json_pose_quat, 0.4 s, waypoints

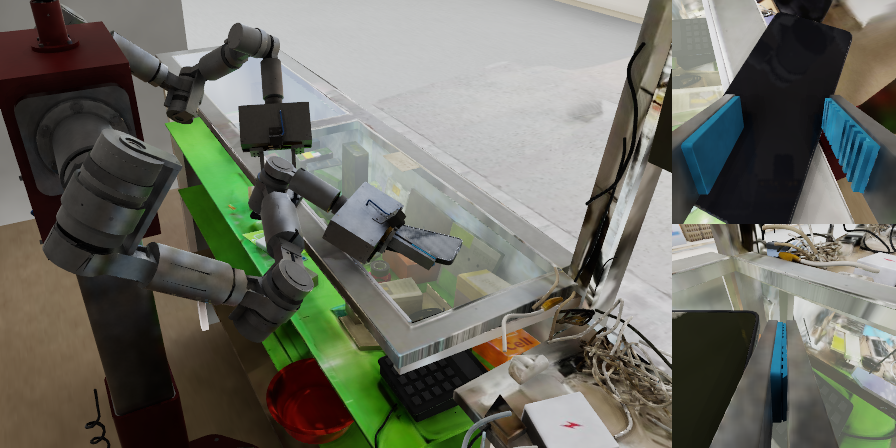R 474 -337 253, 58 -72 -38, -78 -63 0, 0. L 346 2 264, -22 -65 -72, -94 35 -2, 50. Camera -28 -1008 841, 38 76 -53, 90 -44 0
{"right": {"position": [0.474, -0.337, 0.253], "rotation": [0.242, 0.749, -0.359, 0.502], "gripper": 0.000}, "left": {"position": [0.346, 0.002, 0.264], "rotation": [0.298, 0.527, -0.764, 0.220], "gripper": 0.050}}

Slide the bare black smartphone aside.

{"right": {"position": [0.489, -0.328, 0.255], "rotation": [0.225, 0.758, -0.332, 0.514]}, "left": {"position": [0.348, 0.023, 0.287], "rotation": [0.298, 0.549, -0.746, 0.229]}}
